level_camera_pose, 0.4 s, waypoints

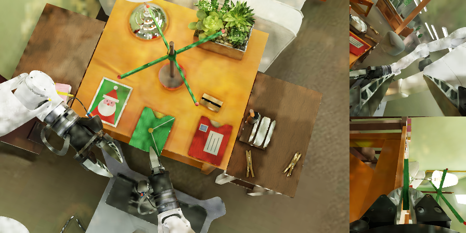R -74 1320 179, -28 7 96, -2 -100 7, 12. L -172 1048 94, 71 29 -64, -21 -78 -59, 71. Camera 1336, 0 98 22, 100 0 0
R481830295472507596498400507012 L457762274571529436479422441071

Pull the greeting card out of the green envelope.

R486806280440510580476403494000 L457762274571529436479422441070
